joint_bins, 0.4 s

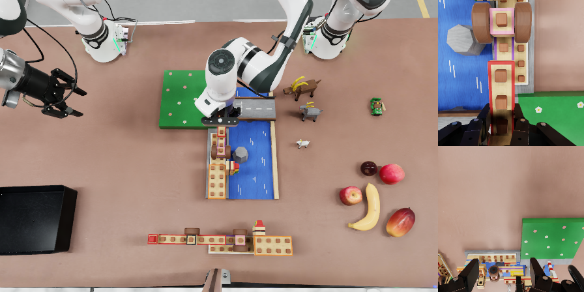R joints -2 -16 2 -131 32 113 78, 462 -404 333, -1 48 -88, -100 0 1, 68. L joints -66 28 18 -101 -11 127 -40, 430 32 138, -1 0 -100, -4 -100 0, 32. Camera 855 34 1047, -33 -1 -94, 0 100 -2

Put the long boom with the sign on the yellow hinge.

128 128 128 128 128 128 128 193 128 130 128 126 128 130 127 1
